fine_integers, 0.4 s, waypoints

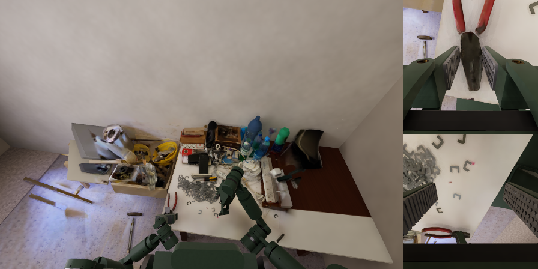R 388 -84 149, -4 17 -98, -98 -22 0, 85. L 373 199 34, 42 2 -91, 5 -100 0, 31. Camera -40 20 1185, 69 0 -72, 2 -100 2
38760,-8355,14877,-23607,18973,2088,8478,37338,19880,3383,-30590,-803,-6782,3091

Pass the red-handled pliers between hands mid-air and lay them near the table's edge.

38758,-8351,14876,-23602,18981,2088,8520,37274,19901,2422,-30580,-835,-6757,989
